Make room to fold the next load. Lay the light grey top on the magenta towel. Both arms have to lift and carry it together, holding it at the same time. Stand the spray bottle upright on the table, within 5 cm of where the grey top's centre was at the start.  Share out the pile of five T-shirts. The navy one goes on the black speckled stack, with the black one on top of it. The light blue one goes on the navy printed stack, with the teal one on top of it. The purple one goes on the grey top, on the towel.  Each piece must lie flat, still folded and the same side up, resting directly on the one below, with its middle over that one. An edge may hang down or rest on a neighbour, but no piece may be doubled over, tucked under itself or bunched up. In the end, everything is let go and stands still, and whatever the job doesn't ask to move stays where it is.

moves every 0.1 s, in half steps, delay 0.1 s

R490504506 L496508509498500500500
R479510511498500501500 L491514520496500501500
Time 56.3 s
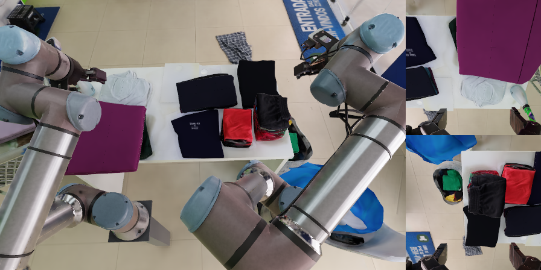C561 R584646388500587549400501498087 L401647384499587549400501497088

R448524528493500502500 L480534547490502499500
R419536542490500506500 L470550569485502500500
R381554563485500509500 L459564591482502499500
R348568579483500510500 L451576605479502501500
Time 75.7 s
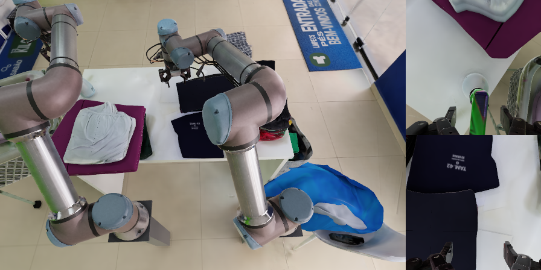C561 R462716440500600500402500479074 L330704462500600499418499443065

L502536500502502500460
L502518500500500500460
L502506500
L500500500500500500460
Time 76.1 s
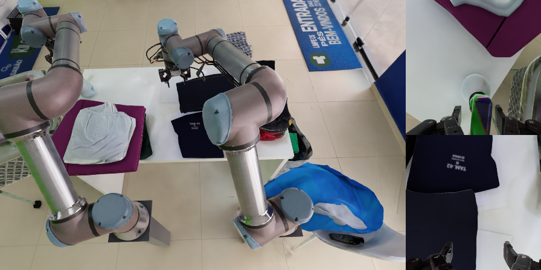C561 R462716440500600500402500479074 L330707462500600499418500443035

L500498500500500500465
L500498500500500500474
L500498500500500500474
L500498500500500500474
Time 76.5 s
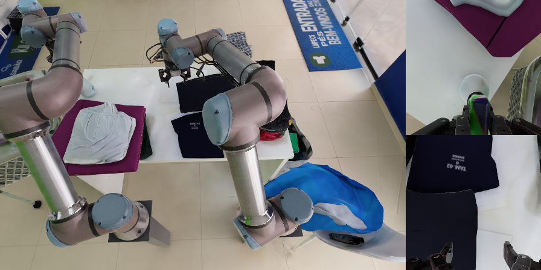C561 R462716440500600500402500479074 L331706462500600500418500443026

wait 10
L504492507
L509484515
L526470521
L541462525
L573460521
L599456515
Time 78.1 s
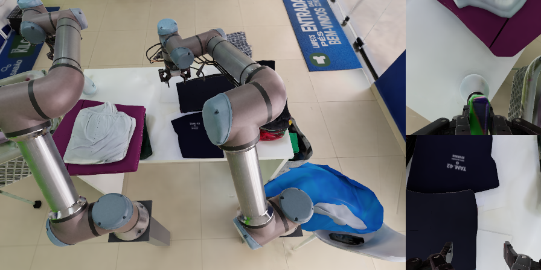C561 R462716440500600500402500479074 L334703464500600500418500443026

L627460503
L648462492
L666478480
L677488470
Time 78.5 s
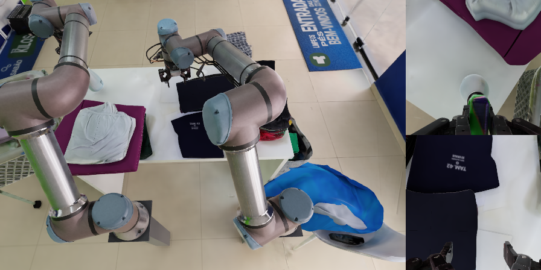C561 R462716440500600500402500479074 L349698465500600500418500443026

L680496465
L681502461
L659518466
L639532471
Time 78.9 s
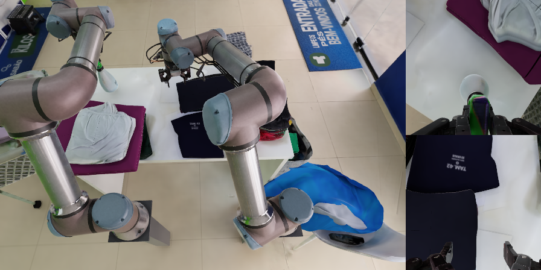C561 R462716440500600500402500479074 L373698461500600500418500443026

L604546479
L576554486
L548552489
L529546493
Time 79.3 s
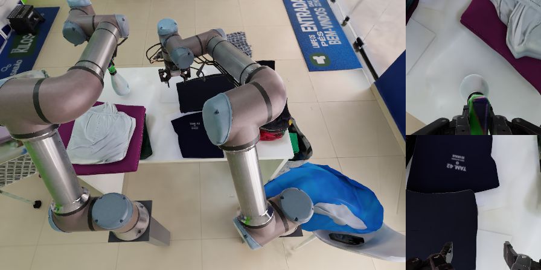C561 R462716440500600500402500479074 L383703459500600500418500443026

L516532496
L507522498
L504512499500500500529
L502506499500500500529
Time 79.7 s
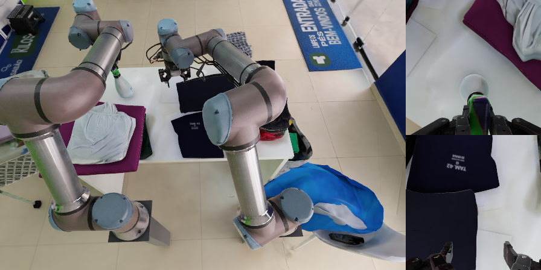C561 R462716440500600500402500479074 L385706459500600500418500443026

L500506498500500500529
L500504498500500500529
L500504498500500500522
L500502498500500500506
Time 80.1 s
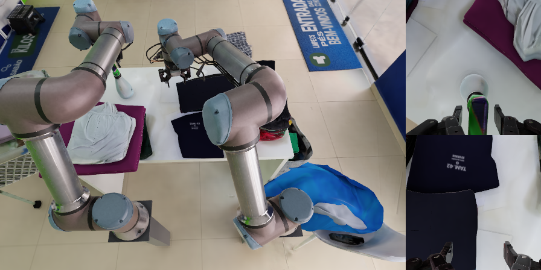C561 R462716440500600500402500479074 L385706459500600500418500443055

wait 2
R500510500 L500488498
R500520500 L500474498
R502548500500504500500 L500442498500500500506
R502572500 L500410500500500500506
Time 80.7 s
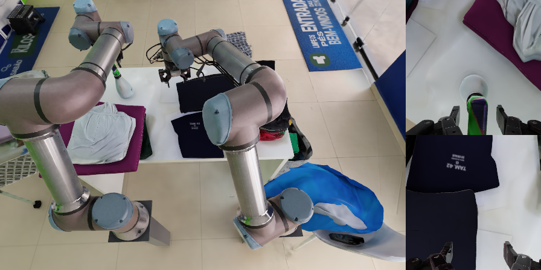C561 R462718440500600500402500479074 L385704458500600500418500443055

R502594500 L504392484500506500511
R502606500500506500500 L508384469500512500511
R502602500 L515394440500522500509
R502594500 L519404416500532500508
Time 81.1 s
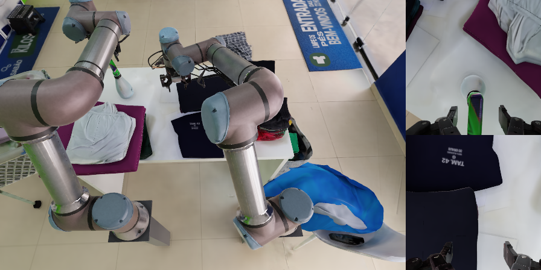C561 R462728440500600500402500481074 L385693456500600500416500445065

R502576500500502500460 L525420393500540500506
R502560500500502500460 L528434373500546500506
R502540499500500500460 L530444365500548500506
R502526499 L531450361500550500505
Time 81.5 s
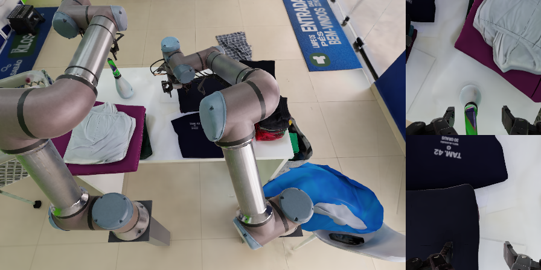C561 R463737440500600500402500482054 L389682441500600500407500462071

R502514500500500500460 L526460383500542500500
R502508500500500500460 L522470404500534500500
R502506500498500500465 L514480436498524500500
R502504500498500500466 L508488461498514500500
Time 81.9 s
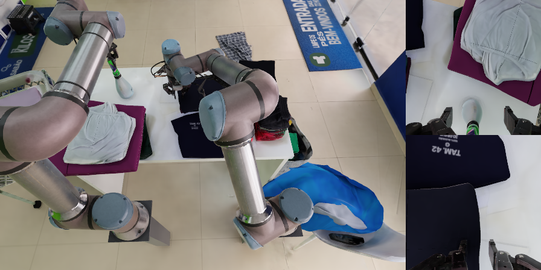C561 R463738440500600500402500482023 L392678430500600500403500476074

R500502500498500500476 L505494479498508500500
R500500500500500500490 L502498490
R500500500500500500490 L501500494
R500498500500500500490
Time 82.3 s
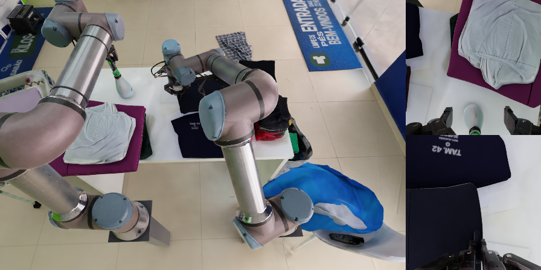C561 R463738440500600500402500482010 L392677427500600500402500479074

hold
R498486500
R498472500
R496438499
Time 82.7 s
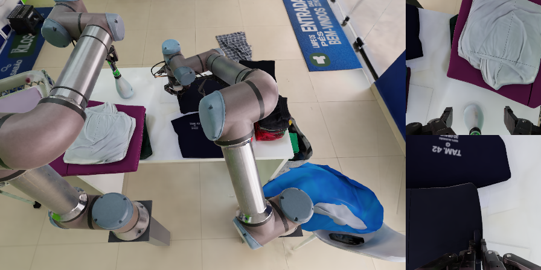C561 R463738440500600499402500482010 L392677427500600499402500479074

R494404500
R501370502
R510346502
R539334508
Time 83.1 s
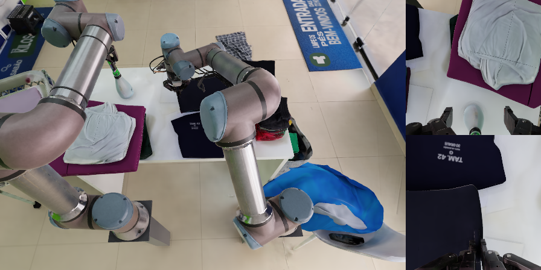C561 R463725440500600499402500482010 L392677427500600499402500479074

R567328513
R602330520
R628332524
R648336527
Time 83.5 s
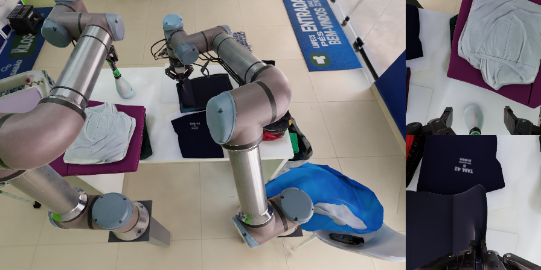C561 R474705443500600499402500482010 L392677427500600499402500479074

R660336528502502500490
R664336529502506500490
R666334530502508500490
R660332528502514500490
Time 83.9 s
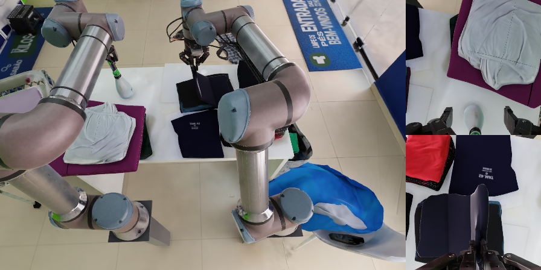C561 R491689446500600499401500483010 L392677427500600500402500479074

R654328527502518500490
R639320523504532501490
R625314519503546503490
R619330503505564503490
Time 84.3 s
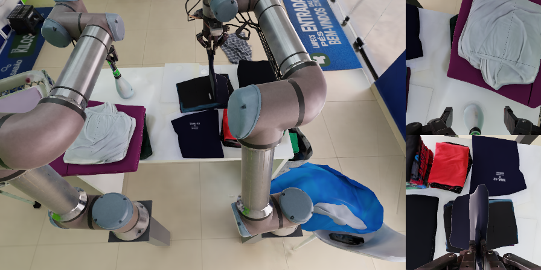C561 R510666450500600500400500496010 L392677427500600500402500479074

R618348489505580505490
R630386467505594505490
R640416451507604506490
R652448435507612506490
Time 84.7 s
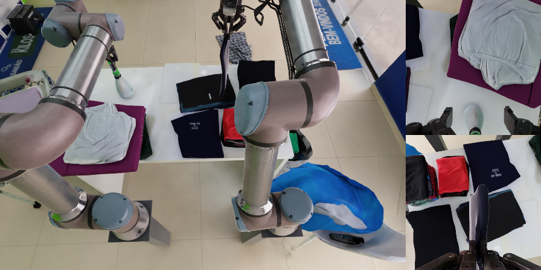C561 R526651447498600502405498532010 L392677427500600500402500479074

R662472423507618506490
R667486418507620506490
R670494413507622506490
R670500413505622505490
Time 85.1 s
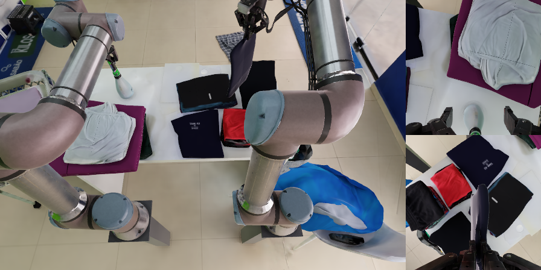C561 R543649439498600505428495569010 L392677427500600500402500479074

R670502413505622505490
R650518431505614505490
R629534446505606505490
R589560490505586503490
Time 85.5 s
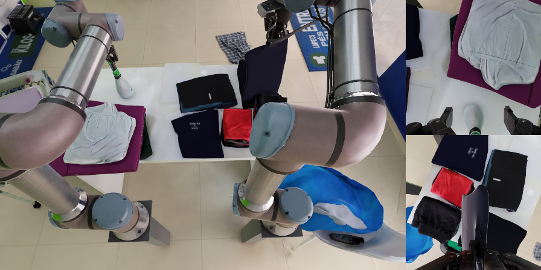C561 R563650430499600507469493595010 L392677427500600500402500479074

R555582528505568503490
R528592575503546503490
R513598613502528500490
R504604639502514500490
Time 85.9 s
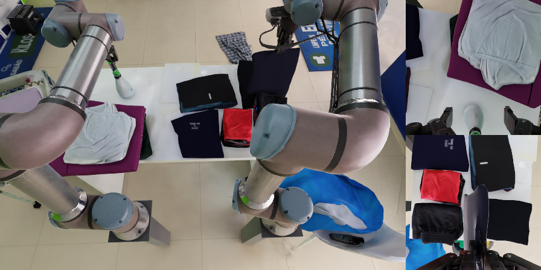C561 R569660434499600509496491599010 L392677427500600500402500479074

R500606655502506500490
R497612666
R496618670
R496620672
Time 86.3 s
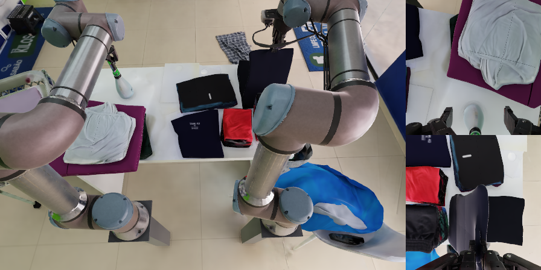C561 R569675455499600509498491600010 L392677427500600500402500479074

R496620672
R496618670
R495616668
R496612662
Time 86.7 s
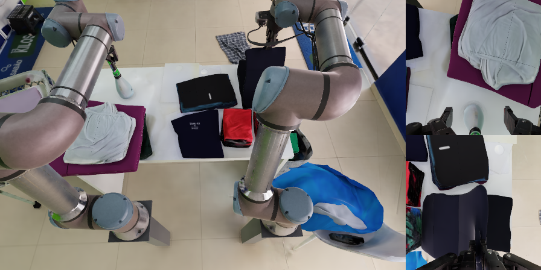C561 R569689476499600510498490600010 L392677427500600500402500479074

R495608658
R496604647
R496600639
R495598627
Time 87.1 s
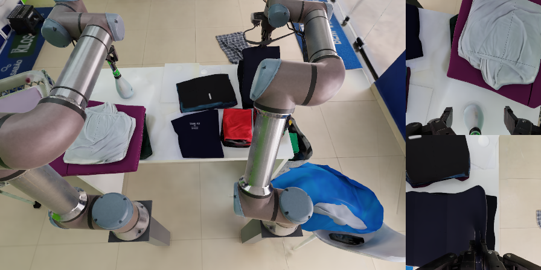C561 R569701492499600510498490600010 L392677427500600500402500479074

R495596616
R497596602
R495596592
R497598576
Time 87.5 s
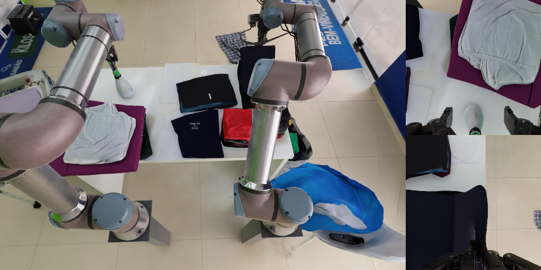C561 R569714507499600510498490600010 L392677427500600500402500479074

R496598565
R497598551
R497596543
R498586532
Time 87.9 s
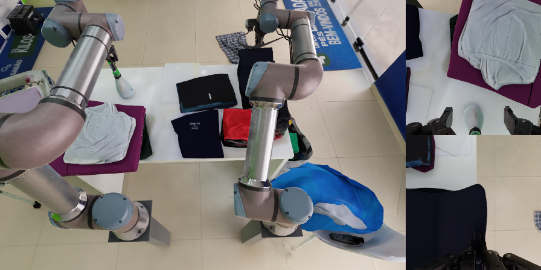C561 R568726513499600510498490600010 L392677427500600500402500479074

R498574524
R498550516500500498516
R498530510500500498516
R499514506500500500516
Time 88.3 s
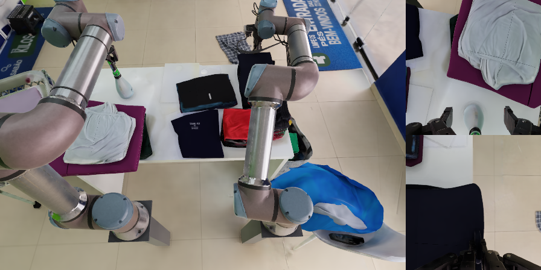C561 R568733515500600510498490600013 L392677427500600500402500479074

R499506504500500500516
R499502504500500500509
hold
hold
